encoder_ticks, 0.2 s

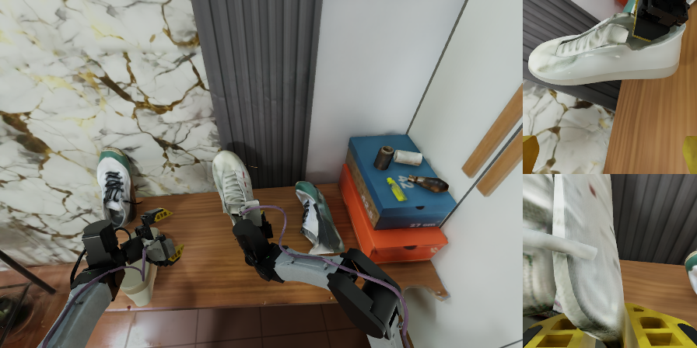R joints 47 117 75 19 47 8, 452 -3 158, 96 -4 -27, 0 -99 14, 17. L joints 9 77 48 1 57 77, 364 225 230, 60 -76 -25, -59 -21 -78, 94. Camera -56 4 872, 69 -5 -72, -8 -100 -2
2582,3377,2897,2266,2579,2144,17,2147,2919,2592,2062,2697,2927,94

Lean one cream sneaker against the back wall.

2582,3388,2899,2291,2645,2154,0,2147,2919,2592,2062,2697,2927,94
